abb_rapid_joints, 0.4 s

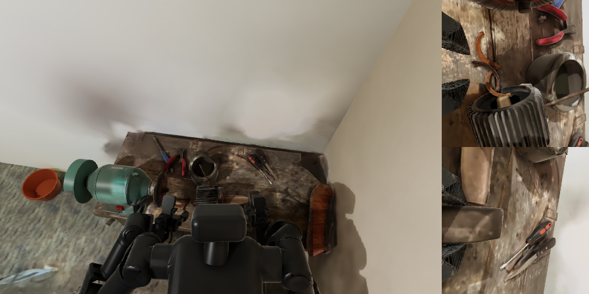R joints 25 -16 5 -158 -48 75 -46, 330 -164 70, 73 3 -68, 9 -99 6, 47. L joints 26 37 15 -158 103 71 68, 277 187 95, 60 -15 -78, -24 -97 0, 36. Camera -141 -29 1297, 54 3 -84, 3 -100 -1
T_ROB_R: MoveAbsJ [25.2,-15.8,4.9,-158.5,-47.9,74.9,-46.3], vmax, fine, tool0;
T_ROB_R: g_MoveTo 47.4;
T_ROB_L: MoveAbsJ [26.1,37.2,14.9,-157.9,103.4,71.3,68.3], vmax, fine, tool0;
T_ROB_L: g_MoveTo 35.7;

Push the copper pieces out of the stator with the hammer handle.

T_ROB_R: MoveAbsJ [24.6,-16.9,5.7,-157.8,-50.8,73.7,-49.1], vmax, fine, tool0;
T_ROB_R: g_MoveTo 3.5;
T_ROB_L: MoveAbsJ [28.6,37.6,15.6,-158.5,101.3,70.6,66.2], vmax, fine, tool0;
T_ROB_L: g_MoveTo 34.2;
